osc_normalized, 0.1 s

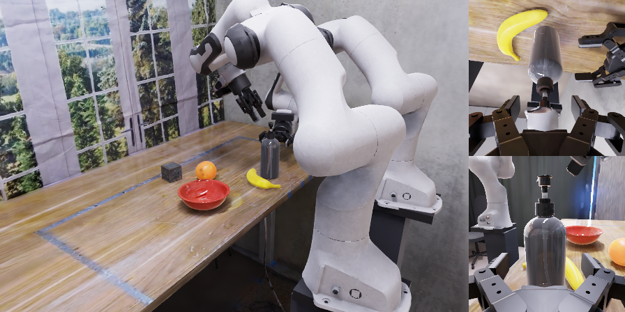R 437 -267 108, -26 96 -4, 97 26 -1, 85. L 466 -194 229, -57 -9 -81, 16 -99 0, 62. Camera -187 913 569, 53 -77 -36, -82 -57 0

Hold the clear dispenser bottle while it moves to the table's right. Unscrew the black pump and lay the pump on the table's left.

[-0.019, 0.074, -0.037, 0.000, 0.000, 0.000, -1.00, -0.041, -0.007, -0.059, 0.001, -0.001, -0.005, -0.46]
